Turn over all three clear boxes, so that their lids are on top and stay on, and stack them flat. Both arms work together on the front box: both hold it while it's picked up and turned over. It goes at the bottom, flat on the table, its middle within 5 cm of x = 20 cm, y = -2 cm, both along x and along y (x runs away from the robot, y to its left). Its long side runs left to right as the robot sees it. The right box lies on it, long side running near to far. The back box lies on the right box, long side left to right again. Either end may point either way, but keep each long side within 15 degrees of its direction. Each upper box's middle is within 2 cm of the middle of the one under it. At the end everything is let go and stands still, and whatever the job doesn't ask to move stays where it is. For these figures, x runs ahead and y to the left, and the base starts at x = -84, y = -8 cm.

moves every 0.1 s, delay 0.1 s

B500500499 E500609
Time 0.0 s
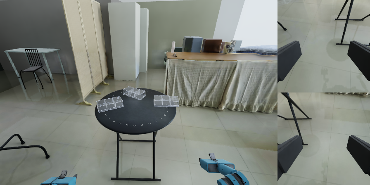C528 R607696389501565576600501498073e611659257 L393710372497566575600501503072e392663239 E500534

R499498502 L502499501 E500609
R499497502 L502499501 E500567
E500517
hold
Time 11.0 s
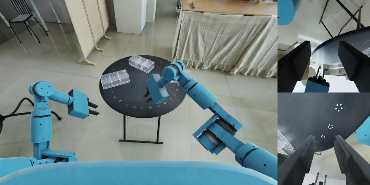C548 R509661378458590512531526409030e582615311 L438660357555581521467498594042e409642282 E500550

B520503502
B520503502
B520503502
B519504502
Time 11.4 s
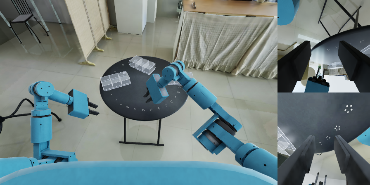C549 R510660377458590512531526409030e583615309 L439660357556581520468498595042e409641282 E500550

B519504502
B519504502
B519504503
B519504503
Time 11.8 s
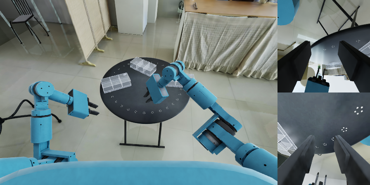C548 R512661380458590511532526409030e585616313 L441660359555581521467498594042e412642284 E500550

B519504503
B519504502
B519504502
B519503502
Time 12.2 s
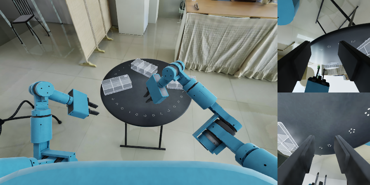C549 R512661376458590511532526409030e586616309 L442661354555581521466498594042e413642279 E500550

B519503503
B520503502
B520504502
B520504502
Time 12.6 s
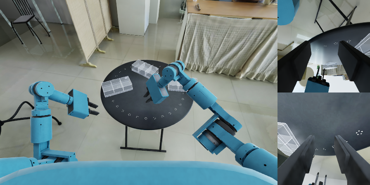C549 R511660379458590512530526408030e583615311 L440660359556581520468498595042e410641284 E500550

B519504503
B519504503
B519504503
B519504502
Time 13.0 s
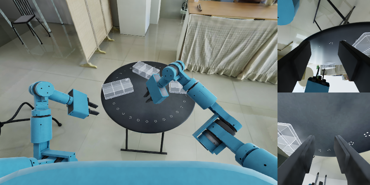C549 R511661378458590512531526409030e583616311 L439661358555581520467498595042e410643283 E500550

B519504502
B519504502
B519504502
B519504503
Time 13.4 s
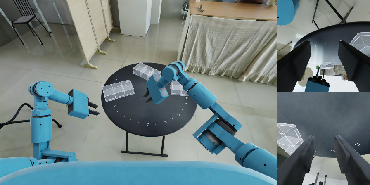C549 R512661378458590512530526408030e585616310 L441661358556581520468498595042e411642283 E500550

B519503503
B519503502
B519503502
B520504502
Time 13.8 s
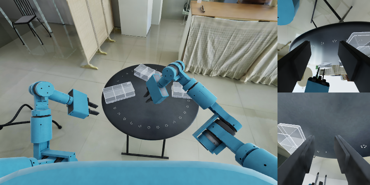C549 R507661374458590511531526409030e580615307 L437660354555581521467498594042e407642278 E500550

B520504502
B520504503
B519504503
B519504503
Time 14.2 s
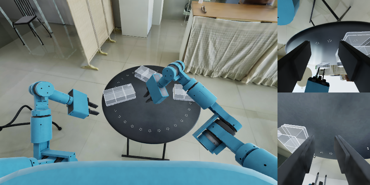C549 R507664378458590512531526409030e579619310 L436663358555581520468498595042e406645282 E500550

B519504502
B519504502
B519504502
B519503502
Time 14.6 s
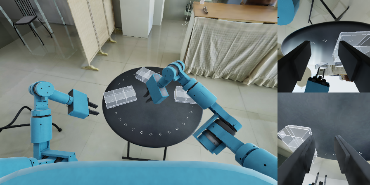C549 R510659378458590512530526408030e583614311 L439659359556581520468498595042e409640283 E500550

B519503503
B519503503
B520504503
B520504502
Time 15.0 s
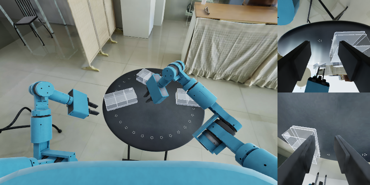C549 R510661380458590512530526408030e582615311 L439660360556581520468498595042e409642285 E500550

B520504502
B519504502
B519504502
B519504502
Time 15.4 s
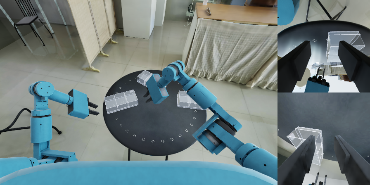C549 R509661378458590512531526409030e582615310 L438660357555581520468498595042e408642282 E500550

B519504503
B519504503
B519503503
B519503502
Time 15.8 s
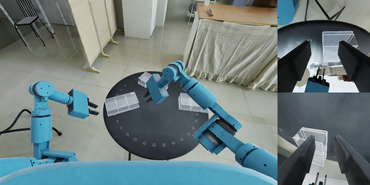C549 R508662379458590512531526409030e581617312 L437662359555581520468498595042e408643284 E500550

B519503502
B519504502
B519504503
B519504502
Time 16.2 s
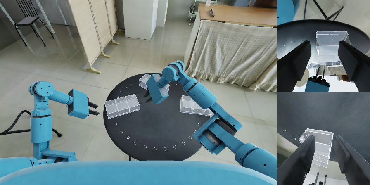C549 R511662376458590512531526409030e584616308 L440661356556581520468498595042e410643281 E500550

B520504502
B520504502
B520504503
B515503502
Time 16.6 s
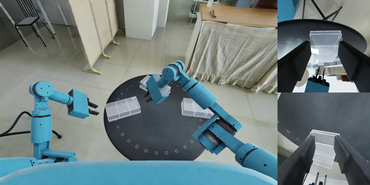C549 R509662380458590512531526409030e582616312 L438661360555581521467498595042e409643284 E500550

B509502501
hold
hold
hold
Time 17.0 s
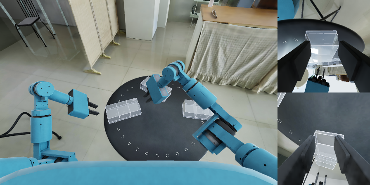C549 R511660379458590511531526409030e584616312 L440660358555581521467498594042e411641283 E500550

hold
R497505499 L503505499498500500500
R494510498501500501500 L506510499
R488519497 L512520500497500500500
R485527497501500502500 L516528500496500500500e493505492
R486523497e499504495 L515523500e489505493
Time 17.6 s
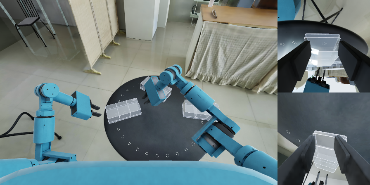C549 R506667379456589513531529409030e582617310 L445667359556581518467502594042e411642281 E500550

R490518497e501499500 L509518500
R493510498 L509509502
R493504498 L508504502
R494501498 L506501502e489500501
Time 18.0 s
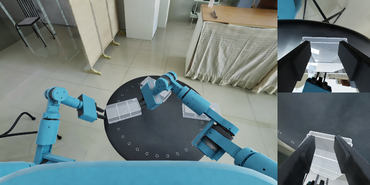C549 R502672378456589513531529410030e582618309 L448673359555582517467503594042e409643280 E500550

R495500498 L505500501e485500501
R497499499e504496504
Re505496504
hold
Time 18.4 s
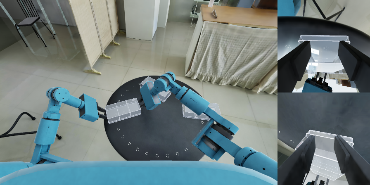C549 R502673378456589514531529409030e581617309 L448673360554582517467502594042e406643280 E500550

hold
hold
hold
R499500499 L501499500
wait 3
R497493499 L503494501
R497488499 L503488501
R497478497500503501500 L501477504500503498500
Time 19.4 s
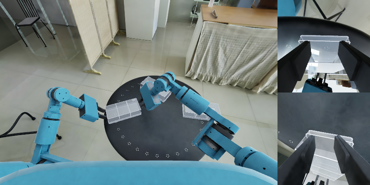C549 R502671377457589513531529409030e583617310 L449672359554583516467503594042e405642282 E500550

R498469494500505502500 L499468507501506496500e484488522
R499468490501508505500e516505498 L498468512504510494500e477486523
R500471487502511507500e520513492 L497471515506513492500
R503479488505510507500 L498477512508512492500
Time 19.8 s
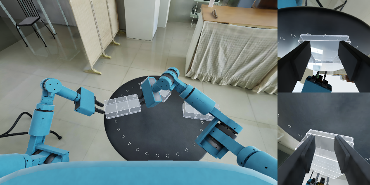C549 R502658374455587520518532407030e587619309 L448659363563577512480502598042e400638288 E500550

R502484489508508507500 L501482509510509494500
R501493492504504504500 L502491504506505497500
R499498497e505501499 L501497501
R498498500
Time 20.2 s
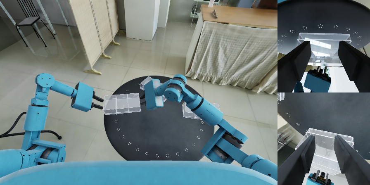C549 R503655371451582529510538408030e591625304 L448655366568573512489494599042e396636291 E500550

R499499500
hold
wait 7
R500497497502501502500 L502496501503502498500
R500494495505502503500 L503494502505503497500
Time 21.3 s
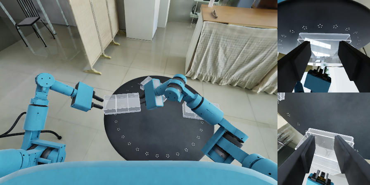C549 R503654372451581531509540409030e593626303 L448655366568572513489492599042e396636291 E500550

R502491493509504505500 L505491503510506496500
R503489491513504506500 L506488505514508494500
R504491489514504506500 L507488504515509494500
R505491488515504506500 L508489503515509494500
